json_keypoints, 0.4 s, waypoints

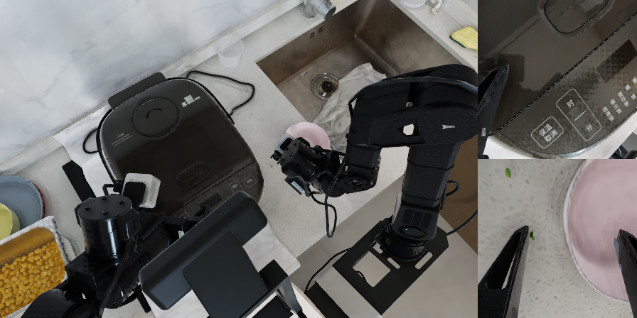R 236 -279 42, 49 -17 -85, 11 -96 26, 57. L 280 4 229, 31 -62 -72, -71 -65 26, 89. Camera 133 -14 774, 26 -21 -94, -63 -77 0
{"right": {"points": [177.5, -258.8, 144.1, 232.0, -242.2, 31.7, 240.5, -316.5, 51.4]}, "left": {"points": [242.8, 78.4, 315.8, 240.9, -32.1, 243.7, 318.6, 39.5, 215.2]}}

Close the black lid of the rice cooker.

{"right": {"points": [150.5, -271.2, 219.0, 215.2, -225.7, 113.6, 227.0, -332.8, 131.1]}, "left": {"points": [221.0, 136.6, 358.9, 226.3, 21.5, 290.5, 316.7, 97.6, 273.6]}}
